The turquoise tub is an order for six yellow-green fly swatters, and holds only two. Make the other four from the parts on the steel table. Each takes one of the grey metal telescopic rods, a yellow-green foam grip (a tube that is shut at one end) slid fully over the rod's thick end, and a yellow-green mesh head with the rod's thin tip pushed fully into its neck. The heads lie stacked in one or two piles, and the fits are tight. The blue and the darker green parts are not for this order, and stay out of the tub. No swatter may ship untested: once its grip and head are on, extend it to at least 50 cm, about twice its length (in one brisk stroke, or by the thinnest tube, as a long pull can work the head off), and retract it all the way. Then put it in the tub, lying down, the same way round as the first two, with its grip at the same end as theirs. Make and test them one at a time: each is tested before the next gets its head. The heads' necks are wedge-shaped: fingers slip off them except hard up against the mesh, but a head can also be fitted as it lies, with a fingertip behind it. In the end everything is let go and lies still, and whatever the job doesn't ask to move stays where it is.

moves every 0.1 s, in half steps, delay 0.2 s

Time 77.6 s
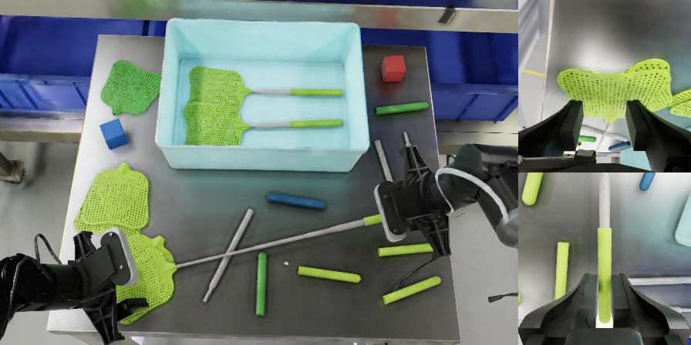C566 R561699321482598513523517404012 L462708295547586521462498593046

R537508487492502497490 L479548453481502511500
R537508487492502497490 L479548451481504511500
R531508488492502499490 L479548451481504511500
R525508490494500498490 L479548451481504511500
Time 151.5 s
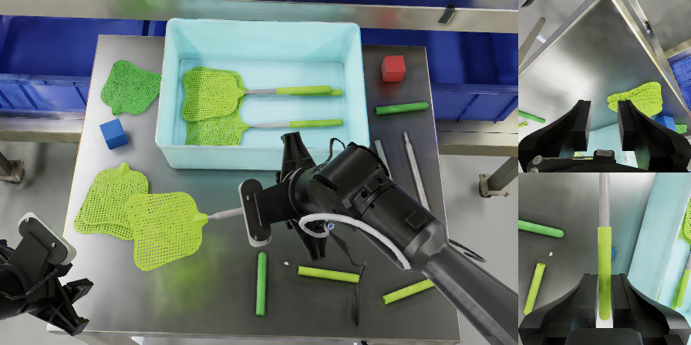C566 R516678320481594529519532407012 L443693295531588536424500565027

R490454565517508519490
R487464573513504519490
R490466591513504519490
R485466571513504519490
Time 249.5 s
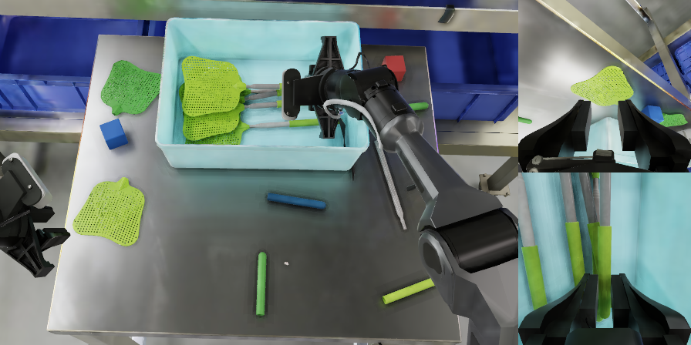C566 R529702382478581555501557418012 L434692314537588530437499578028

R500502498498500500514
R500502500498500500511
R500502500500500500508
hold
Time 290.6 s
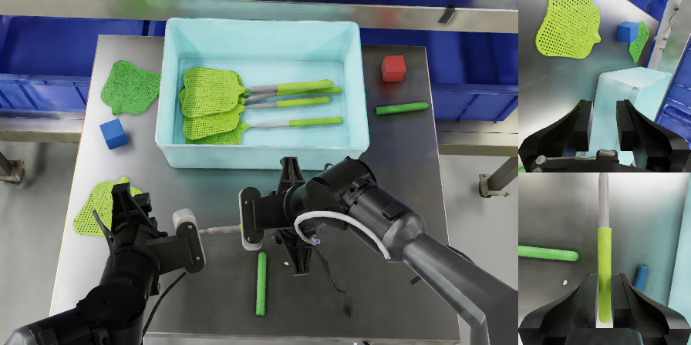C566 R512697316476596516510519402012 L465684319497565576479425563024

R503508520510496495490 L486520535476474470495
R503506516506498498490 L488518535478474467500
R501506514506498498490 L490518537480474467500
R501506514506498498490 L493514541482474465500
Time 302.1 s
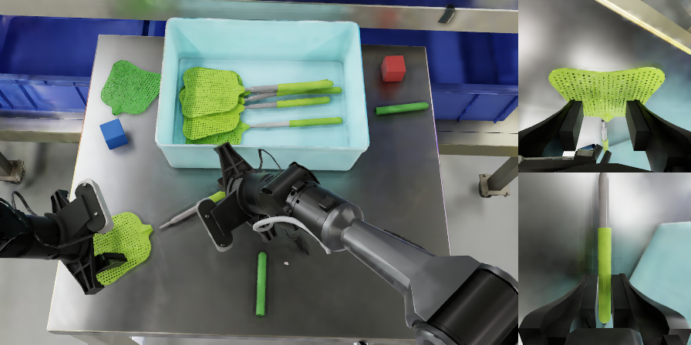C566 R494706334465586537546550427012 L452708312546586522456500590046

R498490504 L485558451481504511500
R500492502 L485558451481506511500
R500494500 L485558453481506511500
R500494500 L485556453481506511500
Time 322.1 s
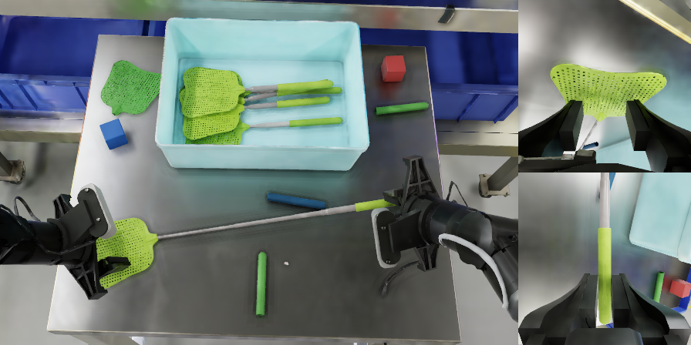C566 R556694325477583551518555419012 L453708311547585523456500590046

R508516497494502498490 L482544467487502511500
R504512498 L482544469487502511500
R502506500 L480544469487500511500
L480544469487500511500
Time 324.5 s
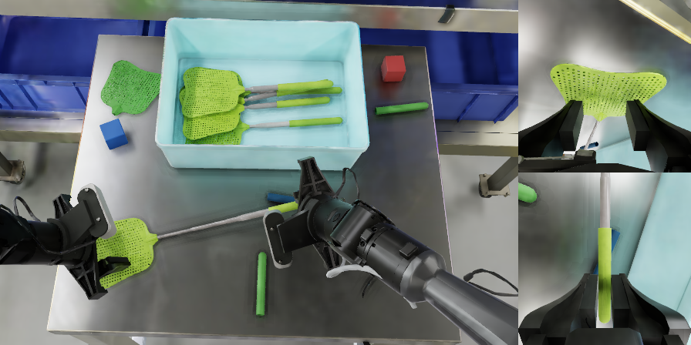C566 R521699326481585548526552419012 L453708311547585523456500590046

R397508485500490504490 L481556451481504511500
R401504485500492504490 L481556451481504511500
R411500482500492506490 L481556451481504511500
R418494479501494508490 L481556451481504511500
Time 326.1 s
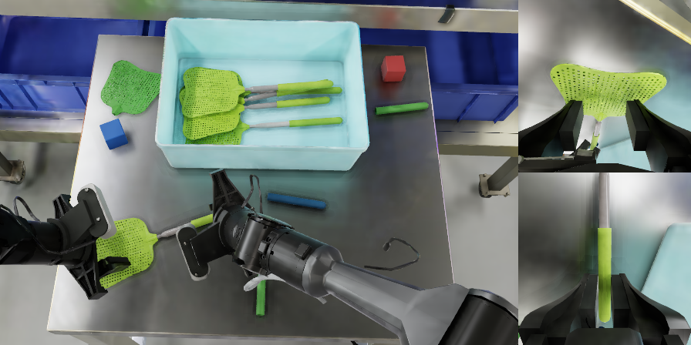C566 R492706324476585546533552421012 L453708311547585523456500590046

R424452469506488528490 L491552453480502507500
R422452469506488528490 L491552453480502507500
R416450468506486530490 L491552453480502507500
R411448464506486532490 L493552454480502507500
R407446464506486532490 L493552454480502507500
R409446464506486532490 L493552452480502507500
R409446464506486532490 L493552452480502507500
R409446464506486532490 L493552452480502507500
R409446464506486532490 L493552452480502507500
R409446464506486532490 L493552452480502507500
R409446464506486532490 L493552452478502507500
R409446464506486532490 L493552452478502507500
R409446464506486532490 L493552452480502507500
R410446466506486532490 L493552452480504507500
R409446464506484532490 L493552452480504507500
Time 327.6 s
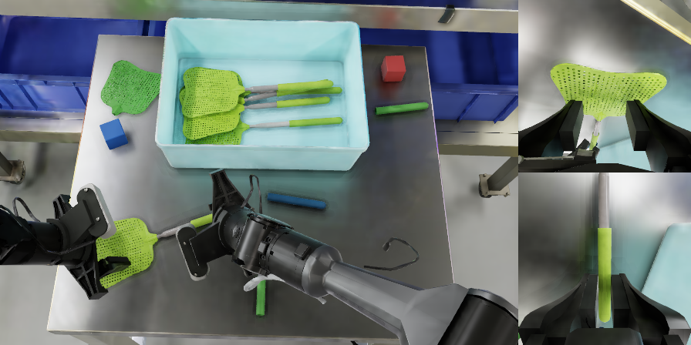C566 R492706324476585546532552421012 L453708311547585523455500589046

R409444464506484532490 L493552452480504507500
R410446466506484532490 L493552452480504507500
R426454471506488526490 L495536462484502505500
R440462476505490520490 L496518474488502503500
R455472481503492516490 L499502484494500502500
R471482486503496510490 L502488494496500500500
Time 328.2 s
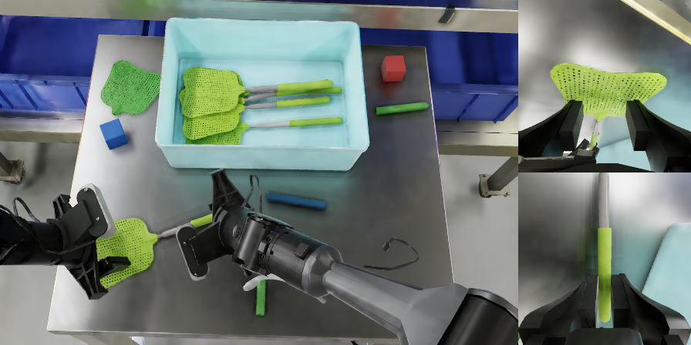C566 R492706324476585546532552421012 L453708311547585523455501589046

R483488491502496506490 L479472489498494502494
R498494494500500500490 L457456485500488504494
R506494496 L451454493504488506500
R510464493 L431448491505482510491
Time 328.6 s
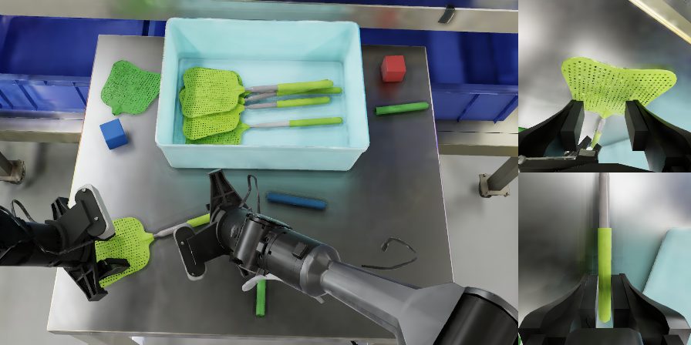C566 R491707324475585546531552421012 L452706309547586522453504588042

R516436493 L411440488503476512492
R528412496500502498490 L413442488503476512491
R534392498502506502490 L427454489503480510494
R528388500505506508490 L445466494503486508500
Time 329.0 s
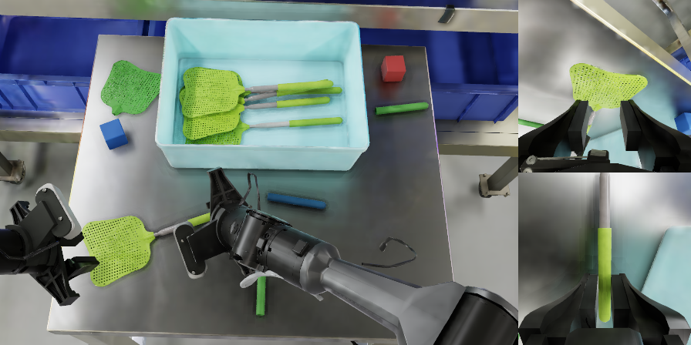C566 R492705324476586545532551420012 L441698306542587527443502582032

R532390502505510514490 L464478498502492506500
R540394505503514518490 L478486505504496506500
R549394507503516518490 L487492509504498506500
R534412502505512516490 L489492509504498506500
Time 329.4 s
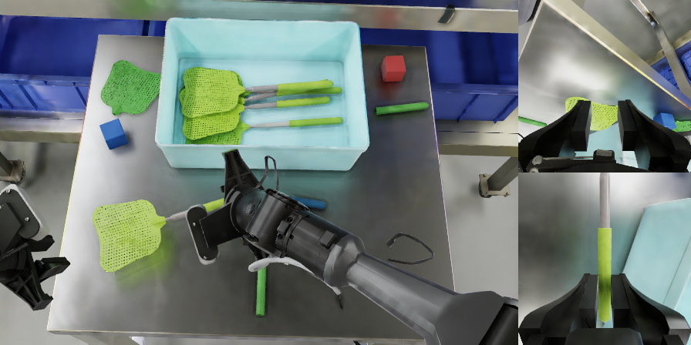C566 R498693326478586546529551419012 L434694304538588530437501578028

R533416512505510516490 L489494511504498504500
R536418522505510516490 L489494511
R544412533505512518490 L491496509
R529424520505508516490 L494498506
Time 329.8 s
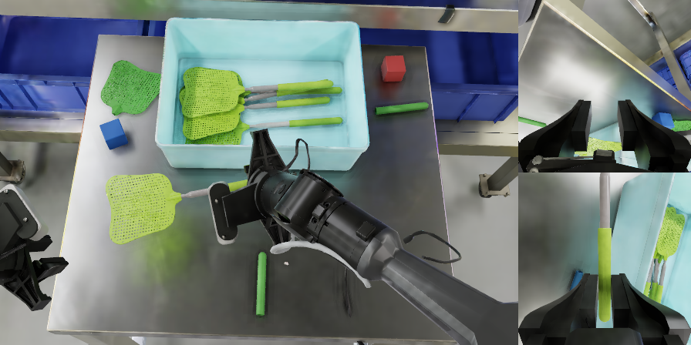C566 R505684330478585548519552417012 L434693304537588530437500577028

R524436530505506514490 L496498504
R521446545505504512490 L496498504
R526448562507504512490 L496500504
R515460543505502510490
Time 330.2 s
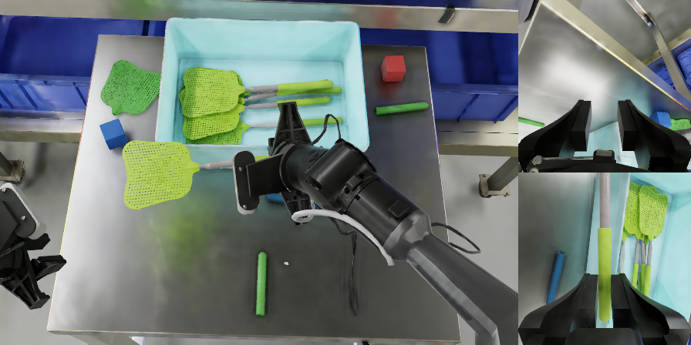C566 R513677338478584550510553416012 L433693304537588531436500577028

R511466545505502510490
R510466553505500510490
R515464567507500512490
R507462548507500510490
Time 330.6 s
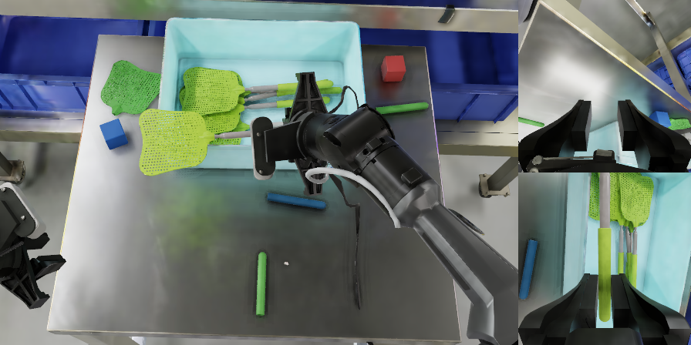C566 R517676347478583551508553416012 L433693304537588531436499577028

R505460548507500510490
R506458554507500512490
R511454567507500512490
R505454548507500512490
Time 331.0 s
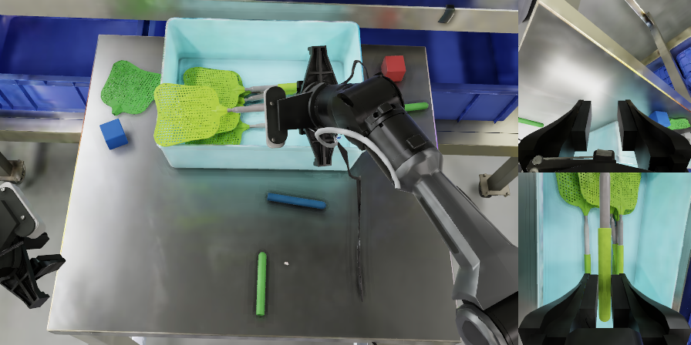C566 R522677358479583551506553416012 L433693304536588531436499577028

R505452546507500512490
R504450552509500511490
R508448566509500513490
R503446546509500511490
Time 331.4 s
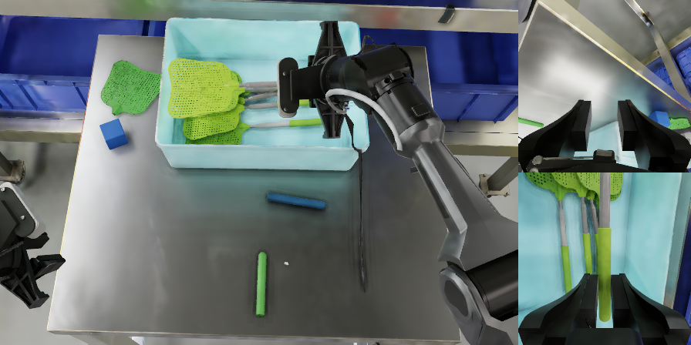C566 R526679370479584551505553415012 L433693304536588531436499577028

R496470528509500511490
R489492519509498511490
R486506523511498511490
R481510519513498513490
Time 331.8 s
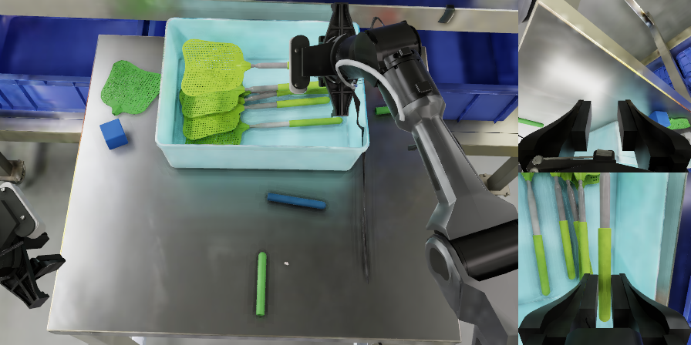C566 R530682379480584550503552414012 L433693304536588531436499577028

R479502509513498513490
R474488504515498513490
R474474502515498511490
R474462502515500511490
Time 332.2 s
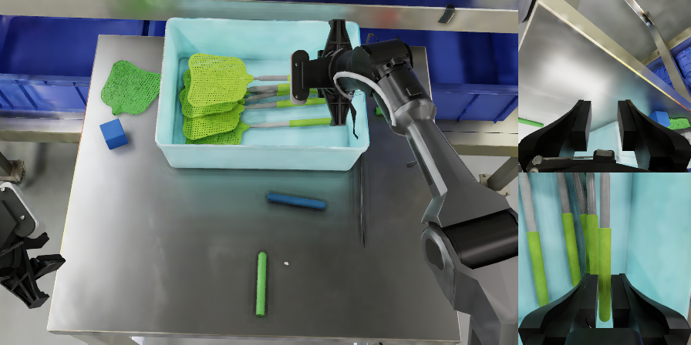C566 R531695381479585549503550414012 L433693304536588531436499577028

R474456502515500511490
R474456502515500511490
R474462498511498511490
R474466494509498511490
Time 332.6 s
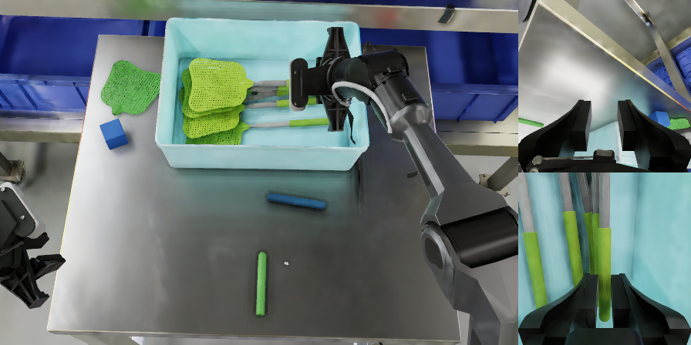C566 R531698382479583551502553415012 L433693304536588531436499577028

R475472492507498510490
R475476490507498510490
R475478488505498510490
R475478486505498508490
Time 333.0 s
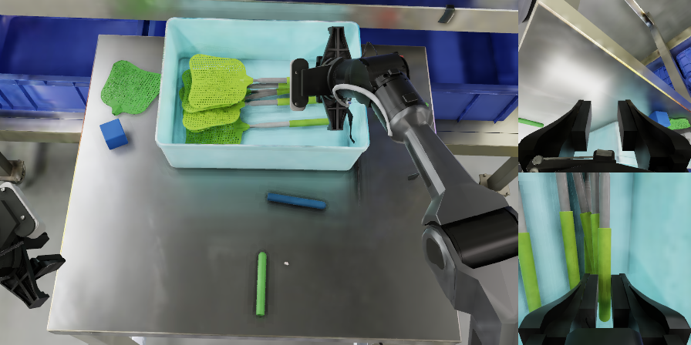C566 R531698383478582553502555416012 L433693304536588531436499577028

R475476486503498508490
R475476484501498508490
R475476484500498506490
R475476484500498506490
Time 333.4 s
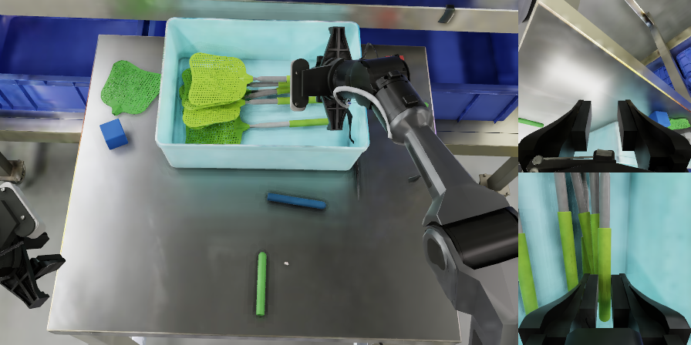C566 R531699384477581555501556417012 L433693304536588531436499577028

R475476482500498506490
R475476482500498506490
R475476484500498506490
R473476482501498508514
R471474482501498508500
R471472482500498506508
R473458492505498508500
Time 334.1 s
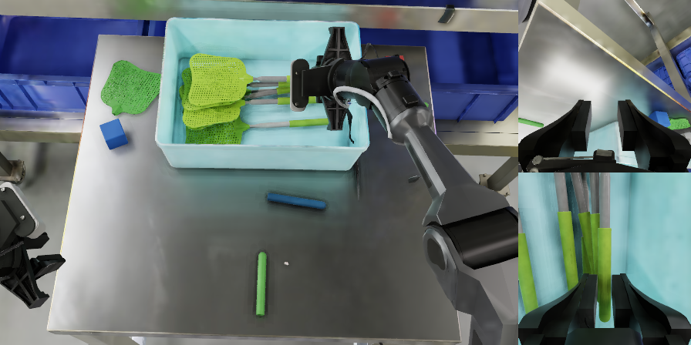C566 R531700383478581554501555417019 L433693304536588531436499577028

R478448495507500508500
R480448497509500507500
R476422496509500507500
R474398494509500507500
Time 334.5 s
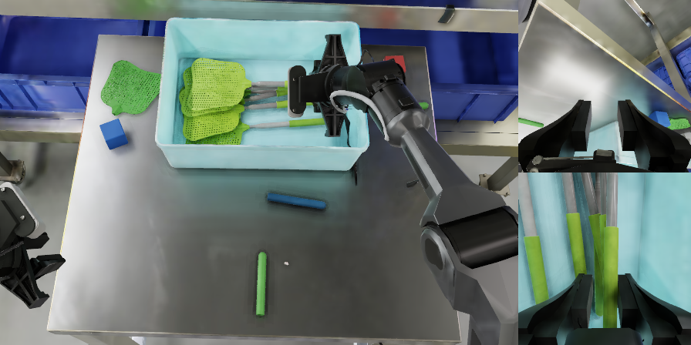C566 R531702382478583551502553415022 L433693304536588531436499577028

R475358490509500507500
R477326486511500507500
R481348487511500507500
R492352464511500509500
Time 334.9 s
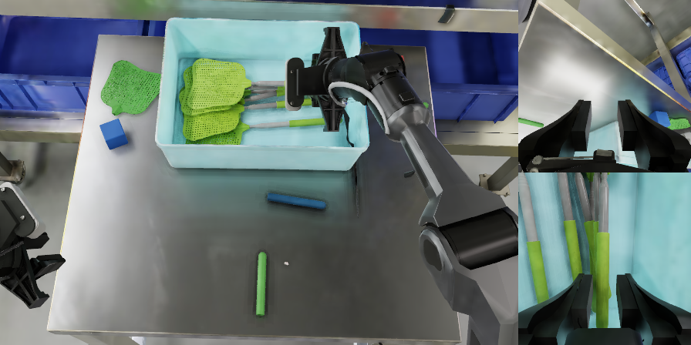C566 R529695381478584550502552414022 L433693304536588531436499577028

R502356442511498507500
R509382421511498507500
R514410411511500507500
R516440407509500507500
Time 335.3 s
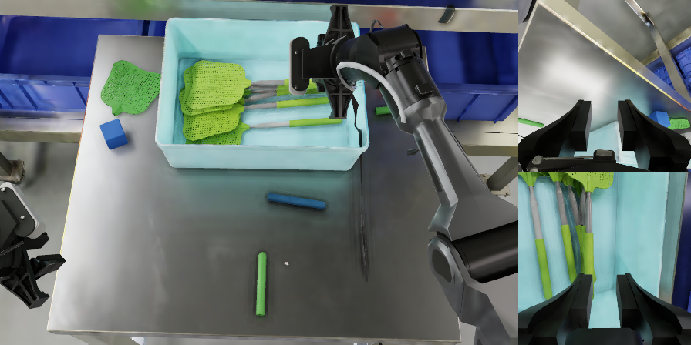C566 R530680376477583550502552415022 L433693304536588531436499577028

R506450439511500507500
R506452443513498507500
R510456435513498507500
R515462423513498507500
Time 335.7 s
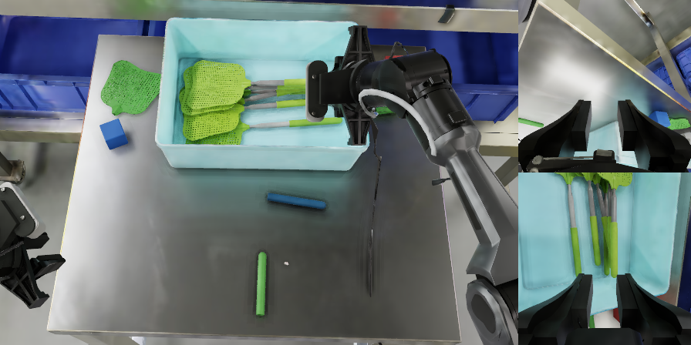C566 R535675362478584549502551414022 L433693304536588531436499577028

R506462445513498507500
R508464447511502509500
R514470439509504511500
R521474424509506513500
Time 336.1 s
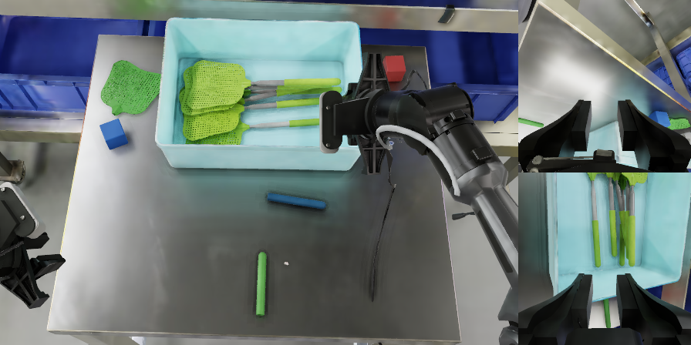C566 R538675352478584550503552414022 L433693304536588531436499577028

R512474447509504513500
R517476453505510518504
R523480448501516522500
R530484440500520524500
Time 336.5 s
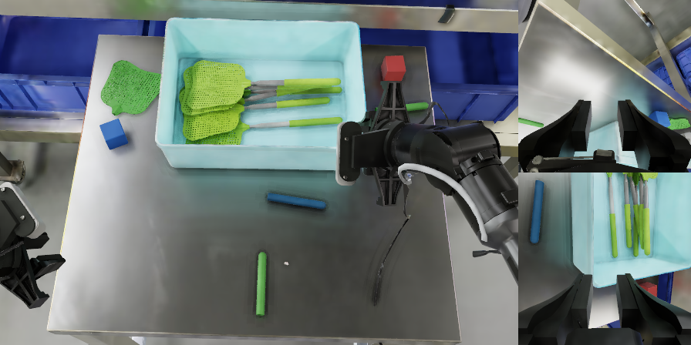C566 R543674340477583551498552415023 L433693304536588531436499577028

R534488440498526528505
R538490439496532532505
R523490460498526526500
R524492464496528528505
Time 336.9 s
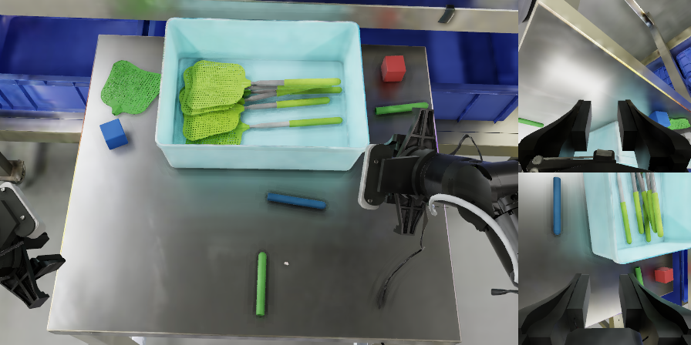C566 R550674330475582551485549414029 L433693304536588531436499577028

R528496462492530533500
R533500454488536537506
R527502452489536539500
R519502453491534541507
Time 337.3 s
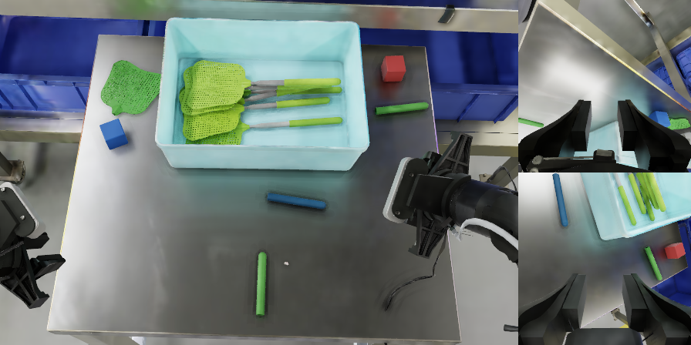C566 R557674323474581553465543417035 L433693304536588531436499577028

R511502455491536543505
R505502458493534545507
R501502460493534545505
R498502464495534546507
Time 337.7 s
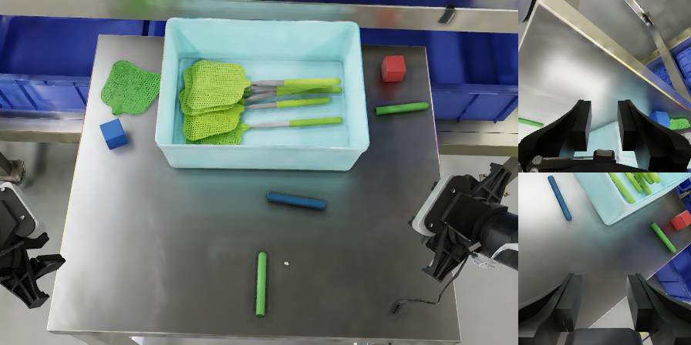C566 R563675315472578555443532425043 L433693304536588531436499577028

R492500468497532544500
R487498481496524536500
R485496485498520534505
R485496487498520534500
